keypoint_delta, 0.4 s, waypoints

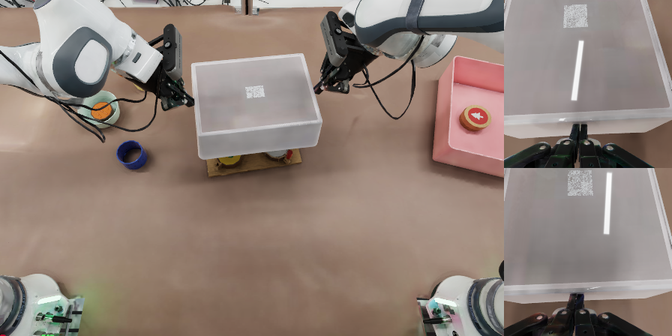R 168 683 494, -46 89 -7, -14 1 99, 0. L -162 672 447, 47 88 3, 10 -2 -100, 0. Camera 867, 0 93 37, 100 0 0

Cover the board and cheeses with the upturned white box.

R470535456492495498491494498 L513538450506498509502497517
